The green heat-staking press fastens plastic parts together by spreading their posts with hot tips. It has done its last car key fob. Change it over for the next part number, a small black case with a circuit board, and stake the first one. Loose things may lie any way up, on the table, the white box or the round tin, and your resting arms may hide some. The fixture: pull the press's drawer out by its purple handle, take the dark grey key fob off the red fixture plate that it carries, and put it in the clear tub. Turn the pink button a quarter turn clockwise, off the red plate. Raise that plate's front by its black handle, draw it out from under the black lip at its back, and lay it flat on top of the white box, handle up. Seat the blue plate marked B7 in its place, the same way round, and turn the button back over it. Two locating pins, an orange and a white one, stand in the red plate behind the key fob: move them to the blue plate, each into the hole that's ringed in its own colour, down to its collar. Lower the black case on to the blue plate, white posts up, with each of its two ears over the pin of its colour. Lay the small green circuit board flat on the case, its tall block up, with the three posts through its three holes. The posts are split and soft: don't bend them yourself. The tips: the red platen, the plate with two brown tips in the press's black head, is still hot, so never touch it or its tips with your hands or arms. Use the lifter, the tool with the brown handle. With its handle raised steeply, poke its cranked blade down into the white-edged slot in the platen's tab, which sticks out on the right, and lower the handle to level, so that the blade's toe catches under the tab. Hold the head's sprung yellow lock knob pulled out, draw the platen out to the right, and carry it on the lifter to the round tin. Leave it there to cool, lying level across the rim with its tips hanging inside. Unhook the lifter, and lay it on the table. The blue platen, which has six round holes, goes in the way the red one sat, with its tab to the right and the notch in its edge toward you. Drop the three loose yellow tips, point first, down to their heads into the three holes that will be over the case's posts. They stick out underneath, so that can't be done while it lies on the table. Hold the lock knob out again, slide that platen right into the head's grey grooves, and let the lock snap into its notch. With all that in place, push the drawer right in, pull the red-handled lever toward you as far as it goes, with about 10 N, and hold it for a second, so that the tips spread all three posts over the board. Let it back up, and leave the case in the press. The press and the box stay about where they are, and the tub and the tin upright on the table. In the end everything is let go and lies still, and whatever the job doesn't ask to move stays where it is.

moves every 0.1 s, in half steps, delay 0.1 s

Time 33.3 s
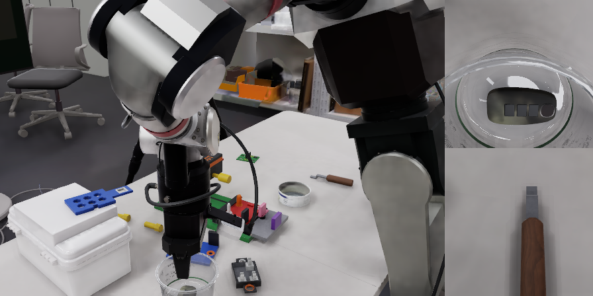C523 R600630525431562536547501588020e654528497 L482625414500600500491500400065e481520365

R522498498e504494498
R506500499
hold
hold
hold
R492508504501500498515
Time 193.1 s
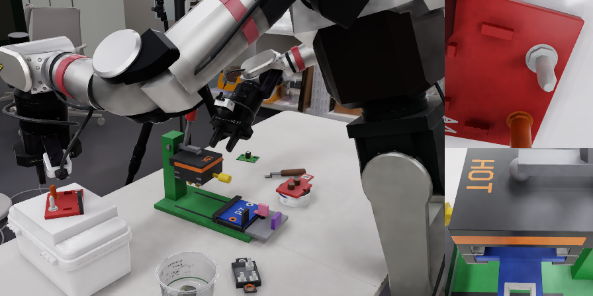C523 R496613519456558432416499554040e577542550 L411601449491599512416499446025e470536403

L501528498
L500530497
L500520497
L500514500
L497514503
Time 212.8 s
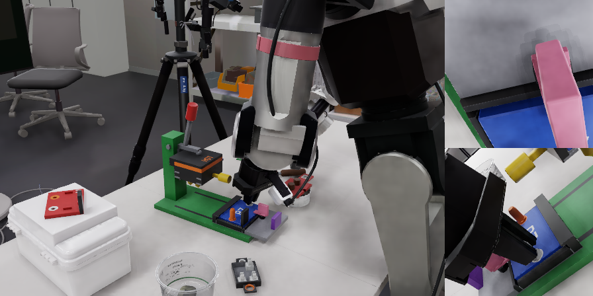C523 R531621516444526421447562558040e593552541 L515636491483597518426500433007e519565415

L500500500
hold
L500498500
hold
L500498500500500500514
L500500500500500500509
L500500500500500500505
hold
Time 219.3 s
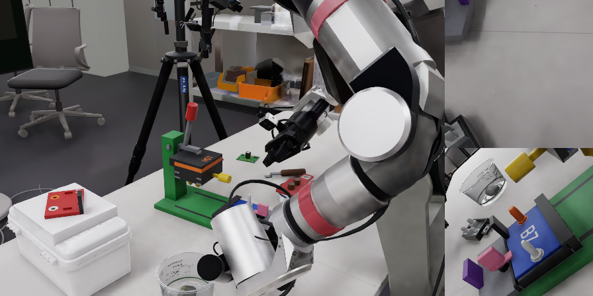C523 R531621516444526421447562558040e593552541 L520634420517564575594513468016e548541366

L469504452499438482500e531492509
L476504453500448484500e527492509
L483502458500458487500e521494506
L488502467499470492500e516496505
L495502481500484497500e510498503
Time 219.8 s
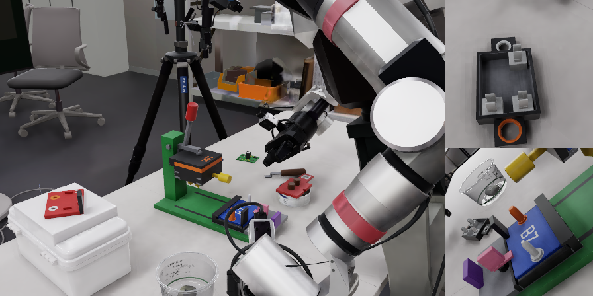C523 R531621516444526421447562558040e593552541 L514634409491563577599501511016e554540368

L499502492498494499500e504498501
hold
hold
hold
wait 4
L498504512507500501522
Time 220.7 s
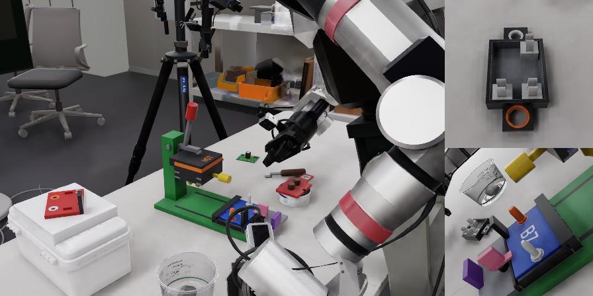C523 R531621516444526421447562558040e593552541 L514634408490564576599500513016e554540369

L498510522513500500522
L496514527514500501511
L497510520512500502500
L495508522512498502523e474514500
L494510523513498503523e468518502
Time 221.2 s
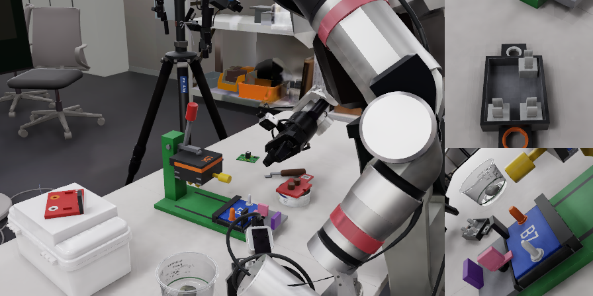C523 R531621516444526421447562558040e593552541 L513637413488555583599500514048e551545371

L500516526513502500512
L498510522510502500500
L497508523507500501506
L497510526507500501506
L495512529507500501500
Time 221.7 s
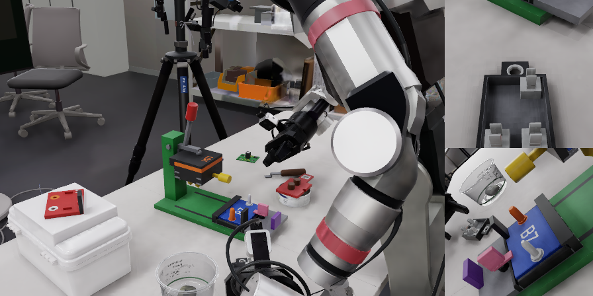C523 R531621516444526421447562558040e593552541 L513640419488548587599500514065e545550374

L495512529507500501500e471516510
L496510527507500501500e471516510
L498514524507502501500
L497510523507500501500
L494508521
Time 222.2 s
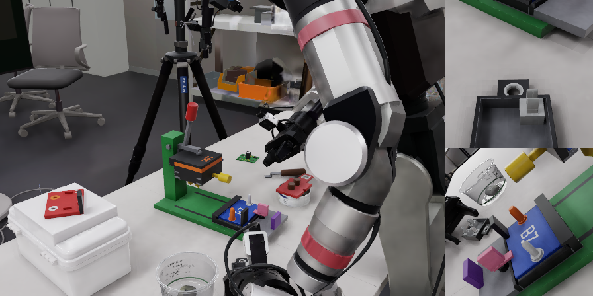C523 R531621516444526421447562558040e593552541 L512643425488543590599499514065e540554378

L495506519
L496502512500500500472
L499500504500502500472
L502500501500502500485
L501500498500502500489
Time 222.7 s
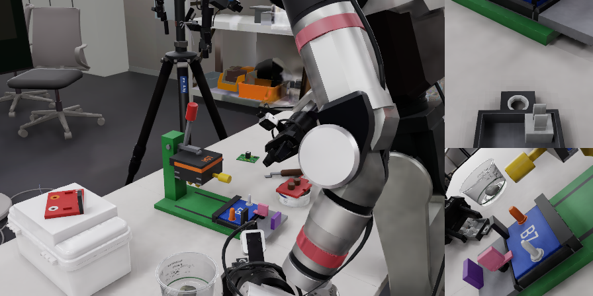C523 R531621516444526421447562558040e593552541 L511644428487542590599499514049e540554378

L500500500500500500489
L502500501500500500489
L502482501
L500464500
L509444508499506502490e533454447
L518430519499510502490e532444441
L538434539503518500490
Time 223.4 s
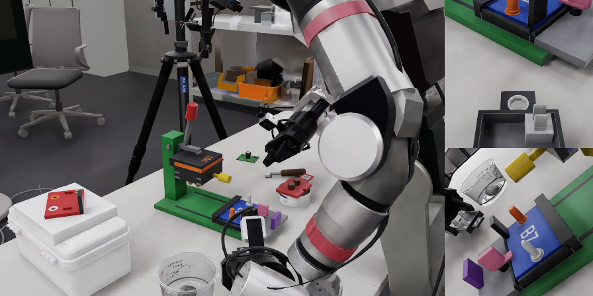C523 R531621516444526421447562558040e593552541 L512633430491543590599500511049e544548372

L547446550502524501490
L528470533500514500490
L507490508
hold
hold
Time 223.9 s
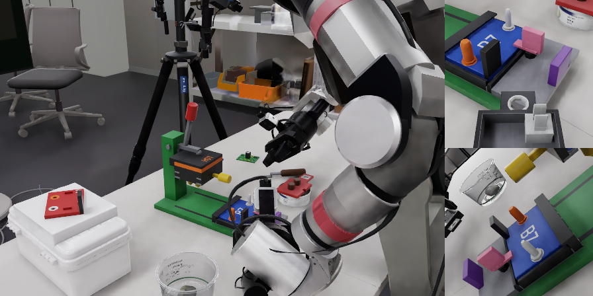C523 R531621516444526421447562558040e593552541 L518626436500543590600500500049e546543366

hold
L497498510502502501490e493502499
L487494538502504501490e475506496
L477484576502508504490e454512494
L479474599505510504490e437514493
L491466603506510502490e427512492
L506464595503508500490e425508494
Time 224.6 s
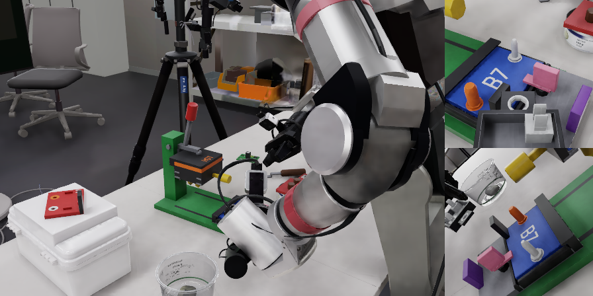C523 R531621516444526421447562558040e593552541 L514622455504541591600502495049e536544365

L517466575500506497490e431502496
L520472552498506496490e446500497
L513482528e464500500
L506492512e484500500
hold
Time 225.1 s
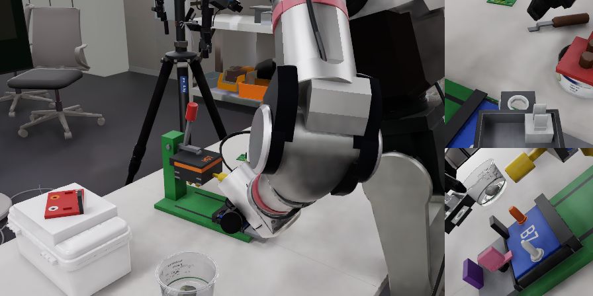C523 R531621516444526421447562558040e593552541 L518617466508542590600500491049e523545364

hold
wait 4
R496496492502494501500e494500501
R487486472507478508500e489496504
R476474450516462515500e483490512
R473464435521450522500e481486518
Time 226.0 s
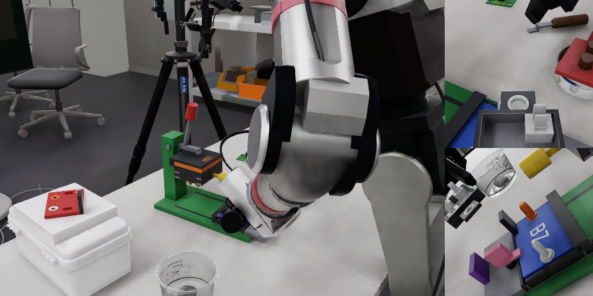C523 R529619510455528415435555553040e591551542 L517617466508542590600500491049e523545364

R477462436530444527500e478484518
R475464444535444530500e478482518
R475466457532452531500e476484517
R481472469527464527500e483486515
R488484483517478517500e491490508
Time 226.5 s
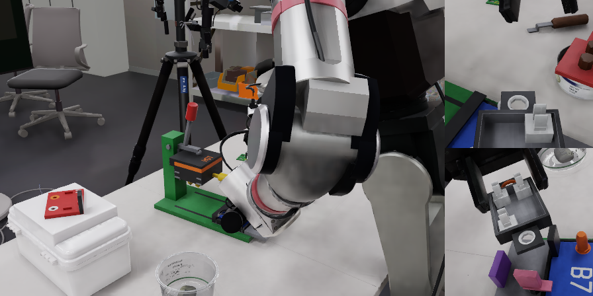C523 R524610497486546412407523527041e587548546 L517617466508542590600500491049e523545364

R495494493507492508500e495496503
hold
hold
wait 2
R495504481505494504500e493502497
R481508438516480518500e478506490
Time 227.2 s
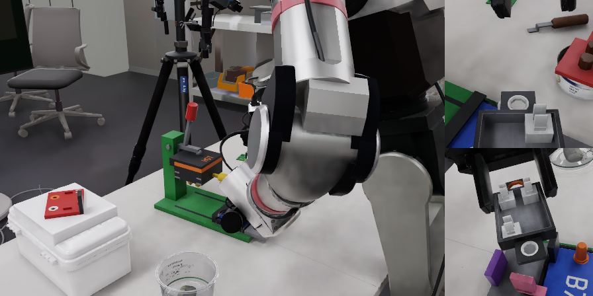C523 R523610495489550414404518523041e585547546 L517617466508542590600500491049e523545364

R468502405521470532500e464510484
R473494419516476528500e470508486
R489496466507490513500e487502494
R497500495
hold
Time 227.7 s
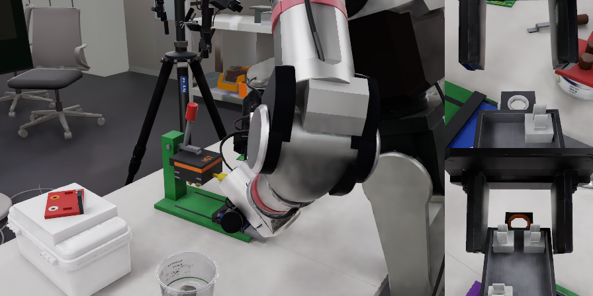C523 R518610481492557418400499509041e581548544 L517617466508542590600500491049e523545364

hold
hold
hold
R499504492500500500526
R498508486500500500526
R500510484500500500514
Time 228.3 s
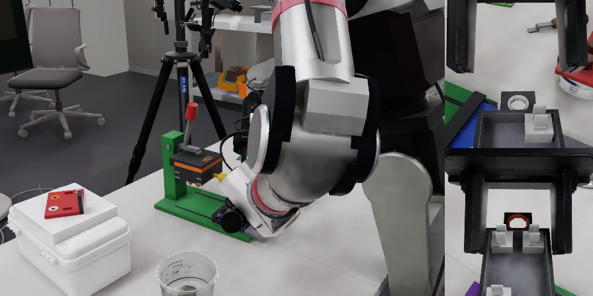C523 R518611479492557418400499509065e580549544 L517617466508542590600500491049e523545364

R502510488
R502510488
R500510490
R500508490
R501508493
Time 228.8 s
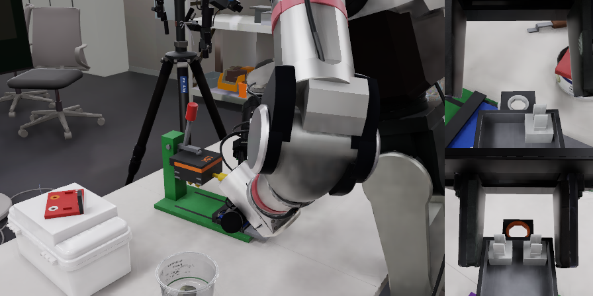C523 R518613477492557418400499509066e579550542 L517617466508542590600500491049e523545364

R501508493
R501508493
R501506493
R502506494
R502506494
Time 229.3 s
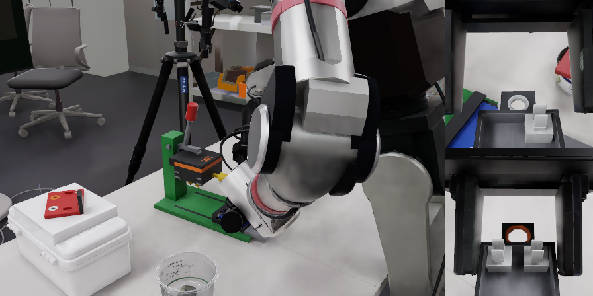C523 R518614475492557418400499509066e579551541 L517617466508542590600500491049e523545364

R501506496
R501504496
R501504496
R501504496
R501504496
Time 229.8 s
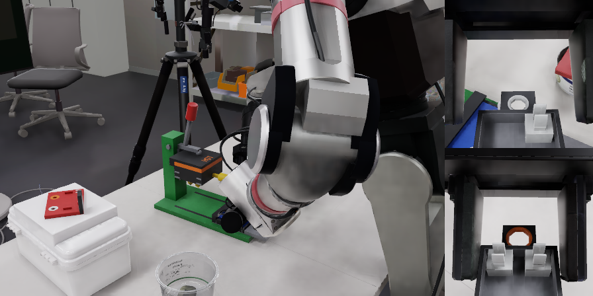C523 R518615474492557418400499509066e579551540 L517617466508542590600500491049e523545364

R501506496
R501506496
R501504496
R499504494
R499504494
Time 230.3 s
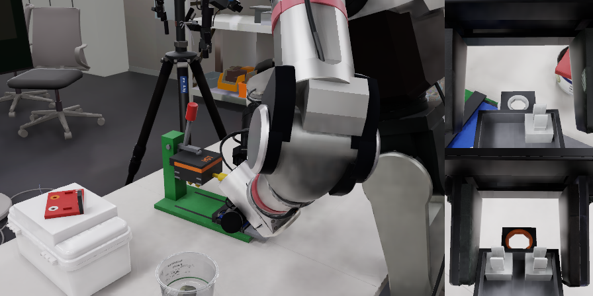C523 R518616473492557418400499509066e578551539 L517617466508542590600500491049e523545364

R500504497501500498473
R501504498501500498473
R500502500500500500485
R500500500500500500490
R500500500500500500490
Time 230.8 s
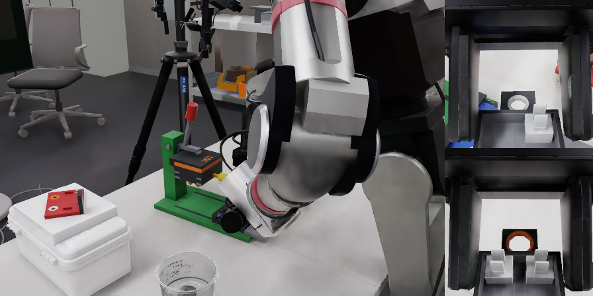C523 R518616472492557419400500509050e578552539 L517617466508542590600500491049e523545364

R500500500500500500490
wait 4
L500500500500500500514
L500500500500500500512
L500500500500500500508
hold
hold
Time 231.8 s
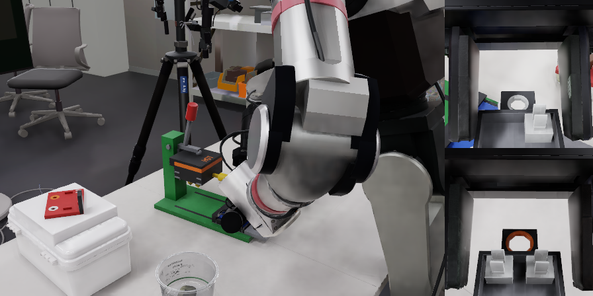C523 R518616472492558419400499509050e578552539 L517617466508542590600500491060e524542362

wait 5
L496492476e504484485
L491470426e519448454
L488452388e528418433
L493458407e523428449
L498482458e510466478
L500496490
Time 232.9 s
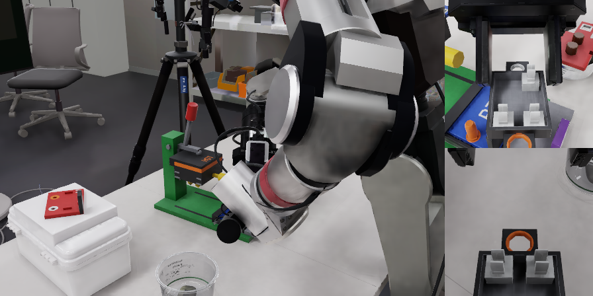C523 R518616472492557419400499509050e579552539 L516608448508542590600500491060e527532354

hold
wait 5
R488512508499518502490e521510494
R467540535497556500490e567528474
R466568570498582499490e599536459
R488562570501568498490e584526462
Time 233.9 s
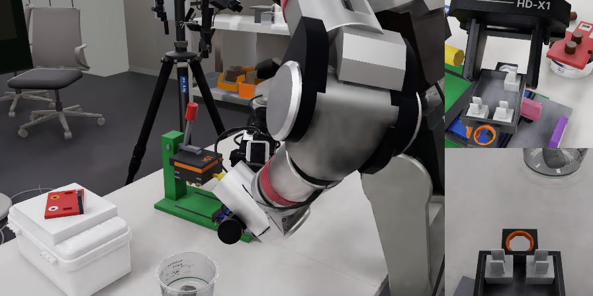C523 R512623480464556426410499543050e586555536 L516608448508542590600500491060e527531353

R502530535503528497490e539510483
R501504508
hold
hold
hold
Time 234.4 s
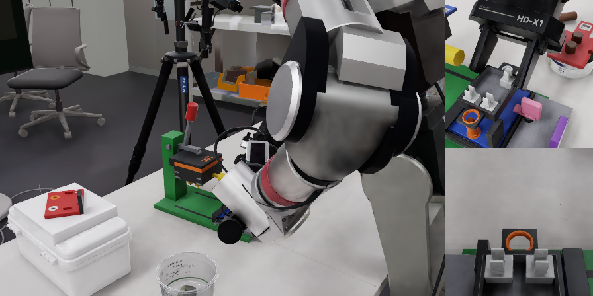C523 R512627484456557431416500554050e595558532 L516608448508542590600500491060e527531353

R499502502
R497504503
R497506503
R497508503
R499508502
R497504500
R497506503
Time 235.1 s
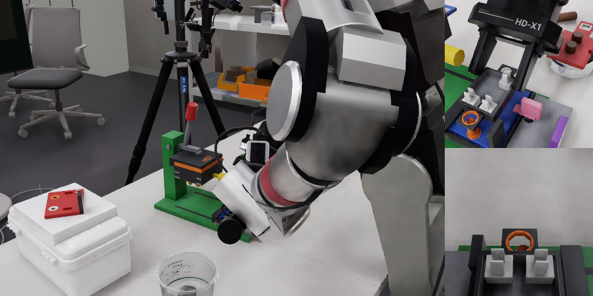C523 R512629485456557431416500554050e594558531 L516608448508542590600500491060e527531353

R497506503
R499506502
R499504502
R499504502
R497504500
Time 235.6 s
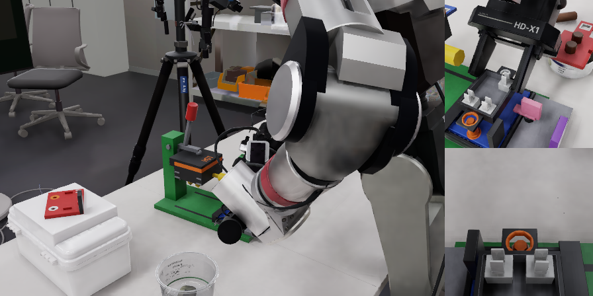C523 R511630485456557431416500554050e593558531 L516608448508542590600500491060e527531353

R500506500
R500506500
R500506500
R500506500
R500506500
